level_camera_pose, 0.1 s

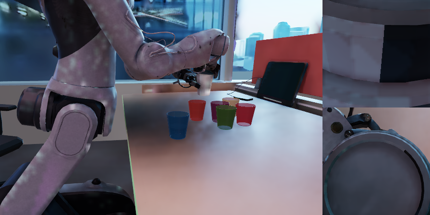R 210 70 1048, 6 48 88, 98 15 -15, 99. L 210 132 1040, 65 34 -68, -72 0 -69, 78. Camera 269, 0 23 97, 100 0 0
R552518512506548588598515485099 L552533510565534432428500431078

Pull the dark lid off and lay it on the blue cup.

R552517512504546589597518486096 L553533510565534432428500431075
